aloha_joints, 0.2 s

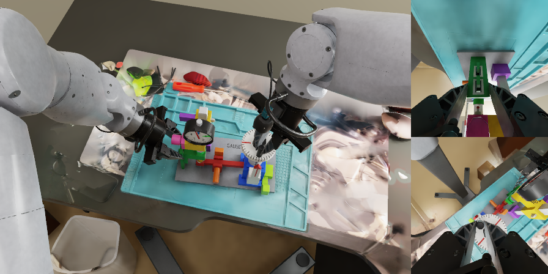R joints 35 -80 -58 -83 63 -18 59, 391 -26 197, -24 24 -94, 69 72 0, 12. L joints -26 -71 92 -88 85 36 36, 416 145 90, 2 -64 -77, 100 3 0, 36. Camera 83 40 790, 47 7 -88, 16 -99 0
[-0.460, -1.243, 1.603, -1.530, 1.488, 0.631, 0.620, 0.44, 0.611, -1.398, -1.004, -1.448, 1.104, -0.317, 1.038, 0.14]

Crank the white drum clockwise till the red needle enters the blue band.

[-0.460, -1.243, 1.603, -1.530, 1.488, 0.631, 0.620, 0.00, 0.603, -1.412, -0.992, -1.427, 1.117, -0.314, 1.043, 0.00]
